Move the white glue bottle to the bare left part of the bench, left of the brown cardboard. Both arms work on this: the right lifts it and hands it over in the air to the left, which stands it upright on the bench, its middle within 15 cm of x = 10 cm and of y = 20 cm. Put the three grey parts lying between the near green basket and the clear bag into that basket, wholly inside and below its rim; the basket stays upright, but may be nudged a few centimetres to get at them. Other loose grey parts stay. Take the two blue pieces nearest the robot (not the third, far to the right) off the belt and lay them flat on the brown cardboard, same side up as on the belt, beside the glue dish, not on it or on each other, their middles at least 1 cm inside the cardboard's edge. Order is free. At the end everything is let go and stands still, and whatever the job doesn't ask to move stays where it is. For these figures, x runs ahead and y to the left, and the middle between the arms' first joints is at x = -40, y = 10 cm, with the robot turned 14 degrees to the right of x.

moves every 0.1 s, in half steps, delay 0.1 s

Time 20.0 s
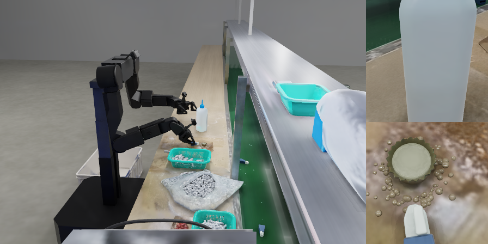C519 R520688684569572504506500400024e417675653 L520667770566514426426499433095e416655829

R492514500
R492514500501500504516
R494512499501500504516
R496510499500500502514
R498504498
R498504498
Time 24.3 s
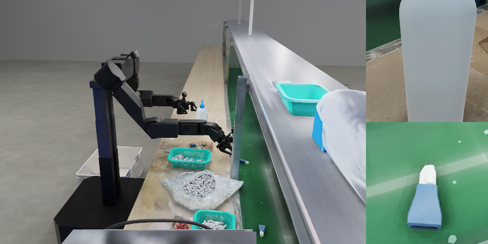C519 R575684642569566471461501408043e466652652 L520667770566514426426499433095e416655829

R542534478
R540546479499500506500
R519554485500500510500
R502552491503500512500
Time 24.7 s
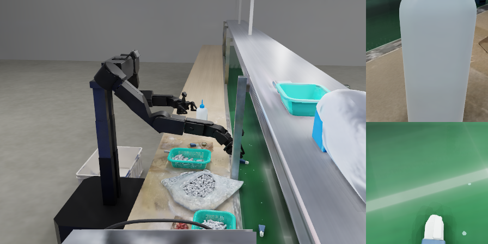C519 R584687639571564471462500408043e474644652 L520667770566514426426499433095e416655829

R495538497502500508500
R495528497
R500510500
R500504502
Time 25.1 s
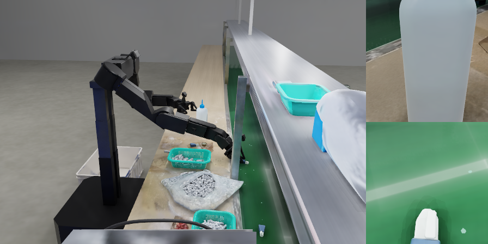C519 R584692638568567471461499408043e478638651 L520667770566514426426499433095e416655829

R498502502
R498504502
R498504502
R498504502
R498504502502500500460
R498504500500500500460
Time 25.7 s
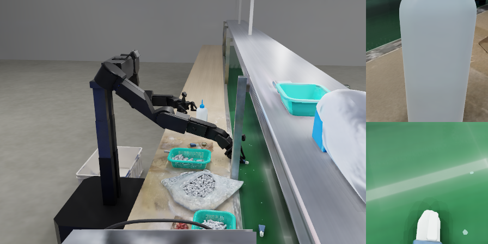C519 R585692638568567471462500408029e478638651 L520667770566514426426499433095e416655829

R498504500500500500471
R498504500500500500478
R498504500500500500478
R498502500500500500478
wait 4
R495470503
R489440507500498500490
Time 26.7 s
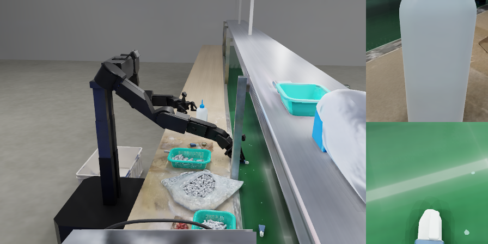C519 R584692638567568472461500408023e477639651 L520667770566514426426499433095e416655829

R486418522496492493490
R484410530494490491490
R460430560493488489490
R434458589496486491490
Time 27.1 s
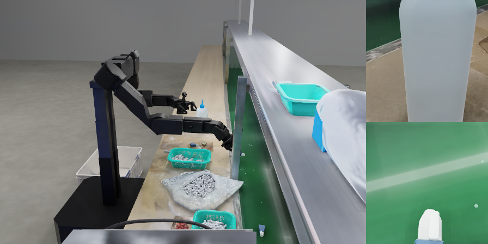C519 R579681644568570476465501406023e469649653 L520667770566514426426499433095e416655829

R415486614499484494490
R414490626499482494490
R420476619498484492490
R421472614498486492490e441538521
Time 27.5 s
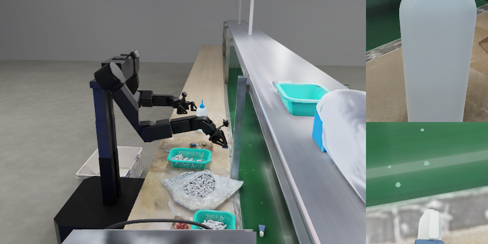C519 R562681665570569482474501403023e454662659 L520667770566514426426499433095e416655829

R417480615499484494490e445532519
R413486616497480495490
R416496607499486494490
R419502613501484496490
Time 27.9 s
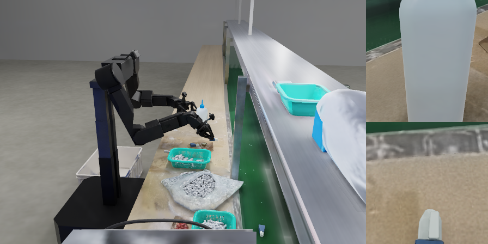C519 R543680688573568488484500401023e442669665 L520667770566514426426499433095e416655829

R442526581502490498490e466514512
R467544542e480506494
R486546511494496501490
R490546500495498505490
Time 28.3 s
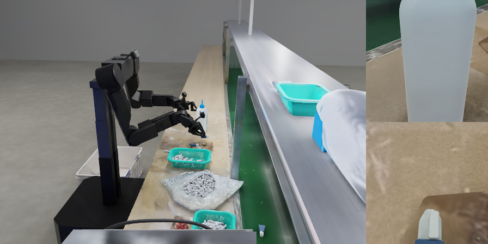C519 R536684701575566493488502401023e436672669 L520667770566514426426499433095e416655829

R493534495
R495524495e509496475
R495516495e511496475
R500508492492496500490
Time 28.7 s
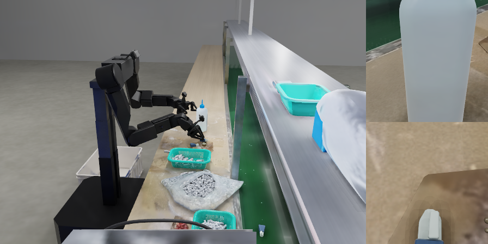C519 R534688702574567493488503401023e435672668 L520667770566514426426499433095e416655829

R505498493
R506500490
R506498490498500498516
R506500490498500500516
R505500493498500500515
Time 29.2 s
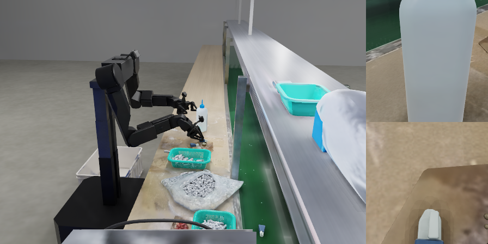C519 R534689701574567493489501401035e435672666 L520667770566514426426499433095e416655829

R504498499
hold
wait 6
R500470500
R500440500
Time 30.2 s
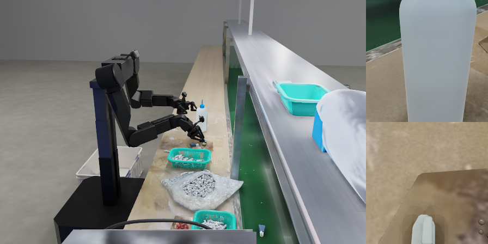C519 R534689700573568492489501401038e436672665 L520667770566514426426499433096e416655829

R505398487499500494500
R507378476500500492500
R503410432501500496495e526482433
R495448397501502504495e508482410
